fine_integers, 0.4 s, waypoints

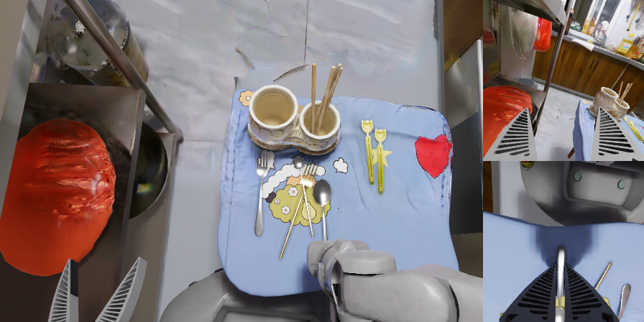R 390 -107 18, 15 1 -99, -12 99 0, 12. L 333 257 230, 92 -1 -38, 11 -95 30, 119. Camera 374 3 857, 22 9 -97, 9 -99 -7
38991,-10739,1811,-1748,29877,72,1173,33256,25726,23003,24337,3890,16257,11908

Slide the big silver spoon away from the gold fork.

38403,-11583,1819,-1017,29922,35,1906,33256,25726,23003,24337,3890,16257,11909
